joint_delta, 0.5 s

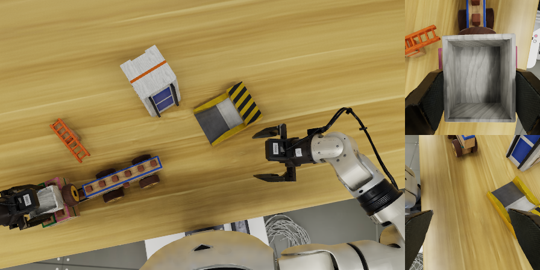R joints 6 -75 10 -23 36 15 57, 202 -146 171, 13 71 -69, 98 -18 1, 79. L joints -24 92 -64 35 -45 -37 -72, 190 322 148, 10 -49 -87, -98 -19 -1, 52. Camera 126 -11 894, 19 -4 -98, -18 -98 0

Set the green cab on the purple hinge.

R500500500500500500500501 L514471487520515487516459
